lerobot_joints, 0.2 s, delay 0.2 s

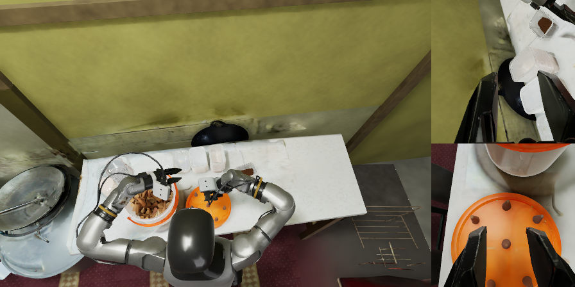R joints -85 -64 72 -20 58 32 48, 232 -13 182, -10 60 -80, 98 18 1, 31. L joints -59 100 -40 -24 -41 -15 -41, 268 79 310, 41 -82 -40, -55 12 -82, 30. Camera -88 -49 1114, 52 -1 -86, -1 -100 0
{"right_j1.pos": -85.1, "right_j2.pos": -63.7, "right_j3.pos": 72.4, "right_j4.pos": -19.6, "right_j5.pos": 58.2, "right_j6.pos": 31.9, "right_j7.pos": 48.2, "right_grip.pos": 38, "left_j1.pos": -58.8, "left_j2.pos": 99.7, "left_j3.pos": -39.8, "left_j4.pos": -23.8, "left_j5.pos": -40.5, "left_j6.pos": -15.3, "left_j7.pos": -40.9, "left_grip.pos": 36}

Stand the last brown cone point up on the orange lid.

{"right_j1.pos": -98.5, "right_j2.pos": -72.6, "right_j3.pos": 62.7, "right_j4.pos": -21.0, "right_j5.pos": 76.9, "right_j6.pos": 57.2, "right_j7.pos": 43.6, "right_grip.pos": 38, "left_j1.pos": -58.8, "left_j2.pos": 99.7, "left_j3.pos": -39.8, "left_j4.pos": -23.8, "left_j5.pos": -40.5, "left_j6.pos": -15.3, "left_j7.pos": -40.9, "left_grip.pos": 38}
